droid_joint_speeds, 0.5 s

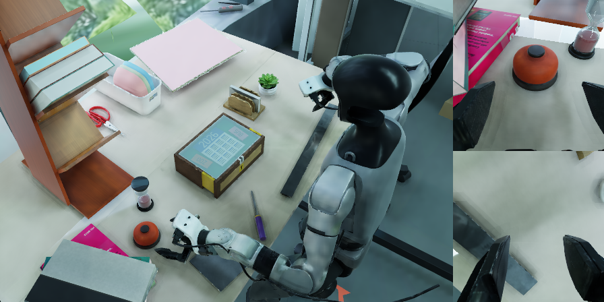R joints -4 -93 9 -18 31 35 42, 249 -284 75, 37 12 -92, 84 -47 28, 51. L joints 5 38 12 -10 -43 22 13, 317 324 49, 90 25 -36, 27 -96 -1, 84. Camera -129 679 1012, 38 -52 -76, -81 -59 0

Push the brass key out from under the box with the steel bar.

[-0.50, -0.03, 0.56, -0.37, -0.83, -0.05, 0.73, 0.40, 0.01, 0.00, 0.00, 0.00, 0.00, 0.00, 0.00, 0.00]
